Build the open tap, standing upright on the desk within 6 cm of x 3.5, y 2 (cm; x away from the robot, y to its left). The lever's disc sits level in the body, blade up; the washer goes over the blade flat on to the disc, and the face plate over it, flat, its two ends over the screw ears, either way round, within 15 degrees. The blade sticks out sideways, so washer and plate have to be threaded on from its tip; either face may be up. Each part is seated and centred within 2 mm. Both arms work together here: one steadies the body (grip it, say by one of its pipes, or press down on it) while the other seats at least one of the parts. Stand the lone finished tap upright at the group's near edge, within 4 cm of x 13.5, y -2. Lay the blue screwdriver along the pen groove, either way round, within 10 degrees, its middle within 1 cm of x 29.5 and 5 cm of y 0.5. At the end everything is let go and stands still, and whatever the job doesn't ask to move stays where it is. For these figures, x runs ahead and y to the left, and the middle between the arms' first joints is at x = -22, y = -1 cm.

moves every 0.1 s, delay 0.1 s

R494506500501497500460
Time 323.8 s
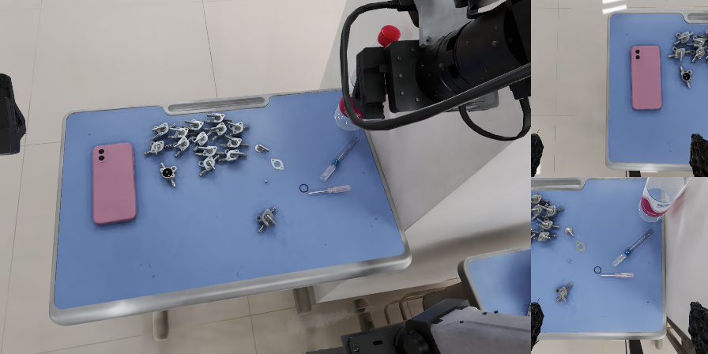C563 R546585319492590543599501515094 L435583299490588546598502518094

R488513500502495500460
R476532494502489501460
R466542487503483502469
R460551481503479503478
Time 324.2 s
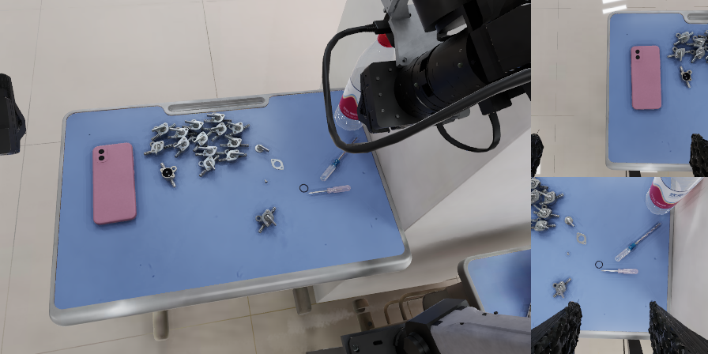C563 R543594317492592539598499521038 L435583299490588546598502518094

R456553482504478504493
R453555483503478504500
R451556484503478505500
R453554486503479505500
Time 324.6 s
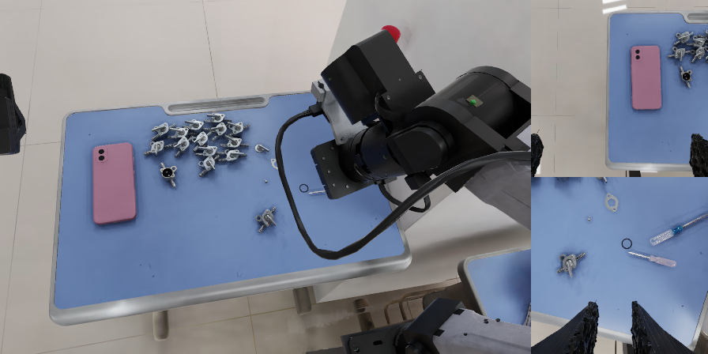C563 R532617308487594531590498543024 L435583299490588546598502518094

R454554487503480505500
R462549494502485504500
R470546499501490503500
R480533504502495503500
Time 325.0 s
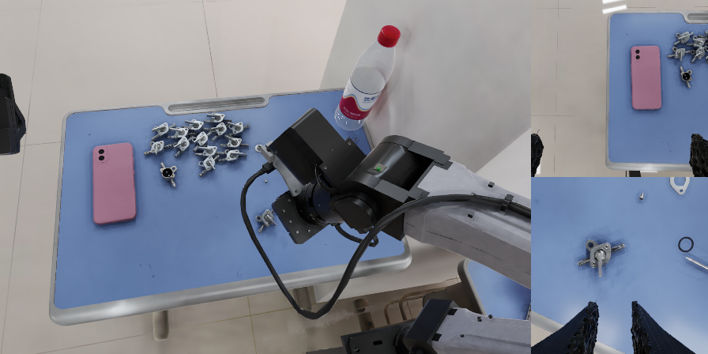C563 R522637301482595526580499560024 L435583299490588546598502518094

R485523505502497503500
R490512504501498503500
R493507502
R495503500
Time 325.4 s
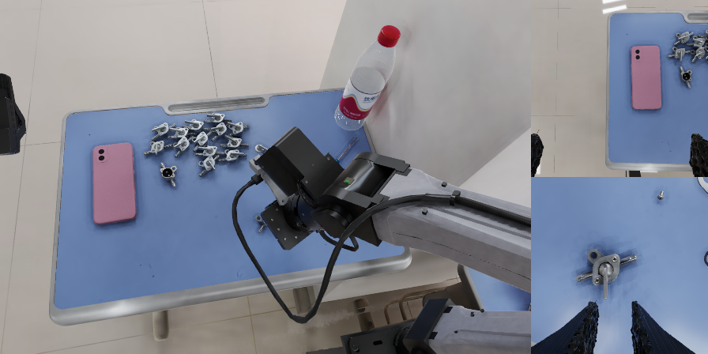C563 R519645302481595526579499561024 L435583299490588546598502518094

R497503499
R497502499
R498502499
R499502498
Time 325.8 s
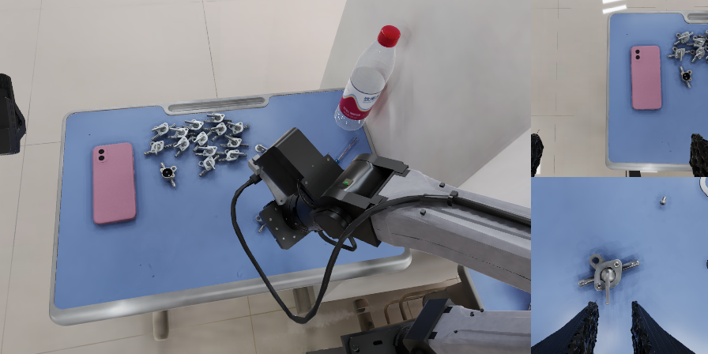C563 R519645303480594526579499562024 L435583299490588546598502518094

R499502498
R499502498
hold
hold
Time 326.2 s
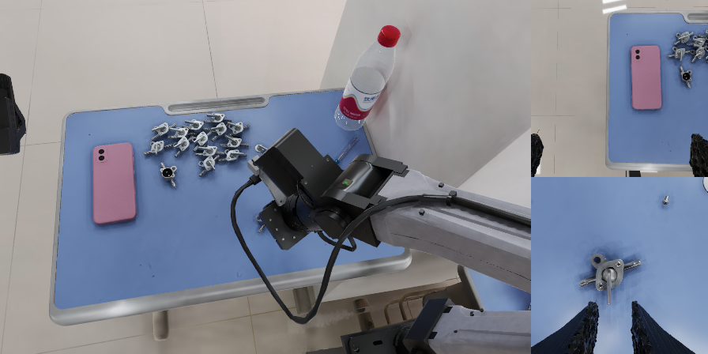C563 R518646302480594526578500562024 L435583299490588546598502518094

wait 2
R499502500
R499503500
R497507501
R496509502500499499500
R494511503
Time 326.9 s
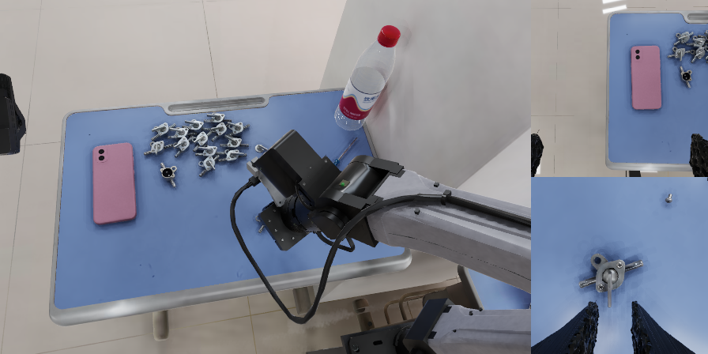C563 R518647302480595525578500562024 L435583299490588546598502518094

R493511504
R494508504
R495506503501499501500
R497502503
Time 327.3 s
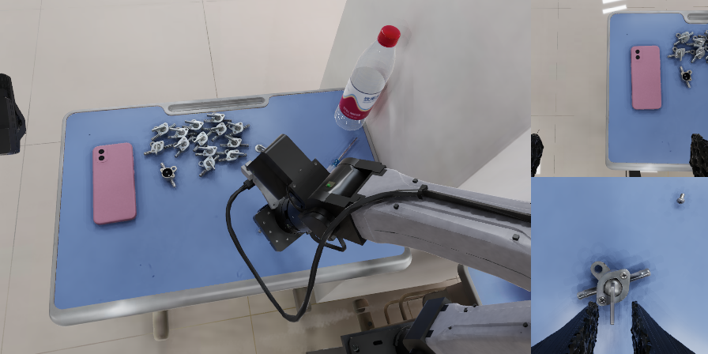C563 R517651303481595524578500563024 L435583299490588546598502518094

R498500502
R499500501
R499500501
hold
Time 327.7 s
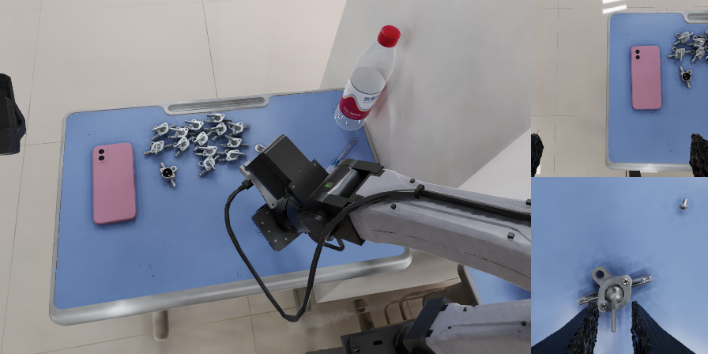C563 R516651303480595525577500564024 L435583299490588546598502518094

hold
R500500500500500500476
R500499500500500500476
R500499500500500500492
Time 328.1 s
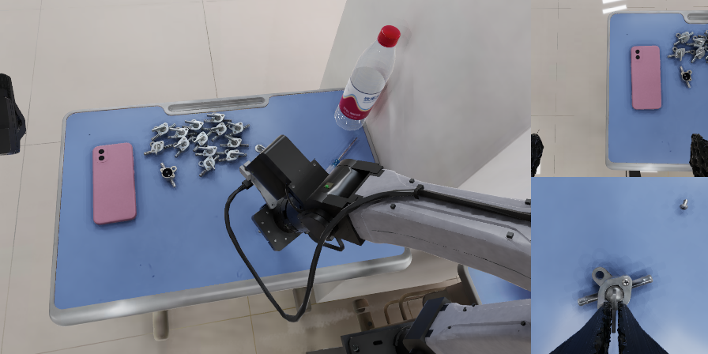C563 R516651303480595525577500564005 L435583299490588546598502518094

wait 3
R502495498499500499499
R504491497499500498499
R500481503499499498499
R496471510
R484467532501499501499
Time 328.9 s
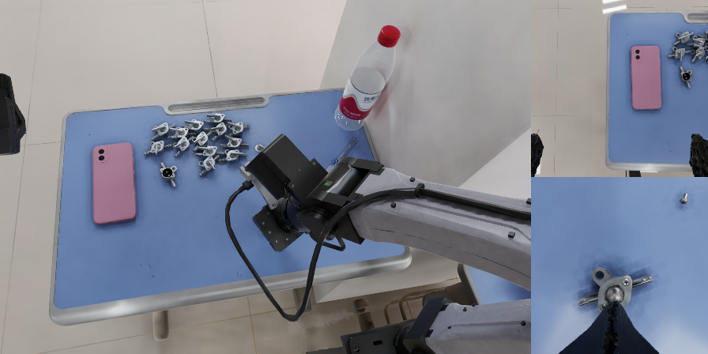C563 R516650303481595523577499564002 L435583299490588546598502518094

R476471548
R476488555500500500499
R478499553500500500499
R484511537
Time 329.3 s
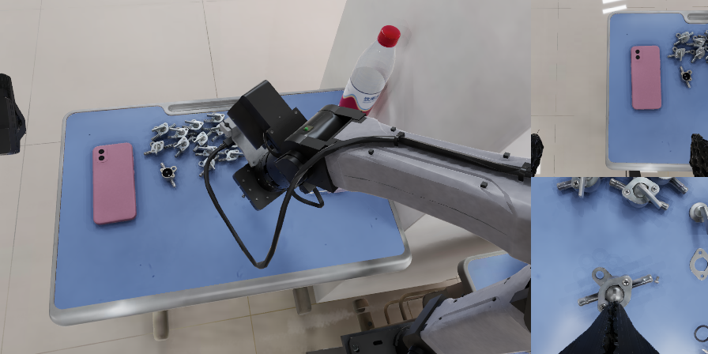C563 R507643318479594526576500565002 L435583299490588546598502518094

R488515527
R492514517
R492510514502501502499
R493503513503502503499
